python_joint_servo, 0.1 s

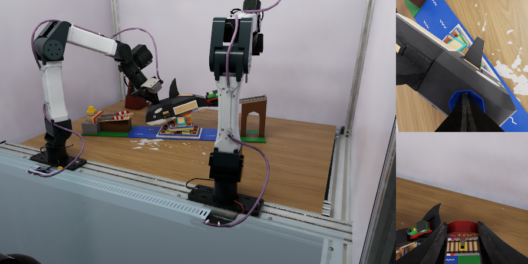R joints 9 90 94 -33 -7 -5, 462 -212 333, 83 25 -49, 30 -95 2, 31. L joints -21 92 71 -42 23 84, 335 104 139, 25 -52 -82, -88 24 -42, 0. Camera -722 -550 503, 85 38 -37, 41 -91 0
right.servo_j([0.152, 1.570, 1.632, -0.579, -0.130, -0.091])
right.gripper.move(0.031)
left.servo_j([-0.373, 1.603, 1.241, -0.728, 0.395, 1.466])
left.gripper.move(0.000)

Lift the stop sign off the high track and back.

right.servo_j([0.152, 1.570, 1.632, -0.578, -0.130, -0.091])
right.gripper.move(0.019)
left.servo_j([-0.448, 1.570, 1.214, -0.719, 0.288, 1.513])
